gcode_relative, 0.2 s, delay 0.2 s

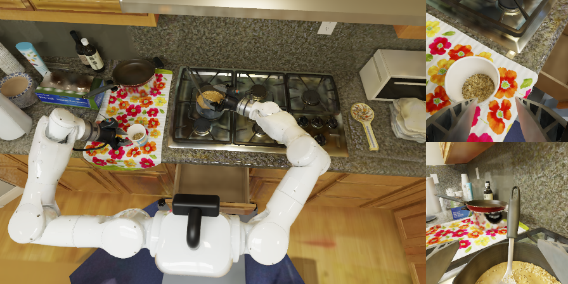R 636 -5 175, 47 87 -13, 87 -48 -8, 86. L 407 344 122, 33 -47 -82, -83 -56 0, 44. Camera -86 -45 1087, 46 1 -89, 5 -100 1

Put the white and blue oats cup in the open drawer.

T2 G91 G1 X7.8 Y-12.7 Z-19.0 A-0.1 B0.0 C0.0 S31.2
